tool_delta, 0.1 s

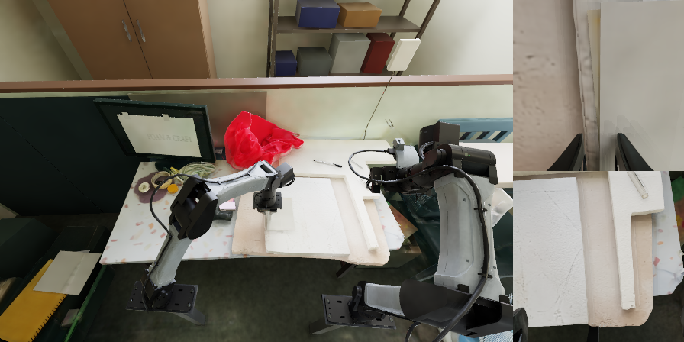R 378 496 369, 2 89 46, 100 1 -6, 98. L 49 745 426, 5 100 5, 100 -5 -3, 21. Camera 814, 1 76 65, 100 -1 0

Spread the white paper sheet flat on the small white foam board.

R500497501 L495485457485515501502
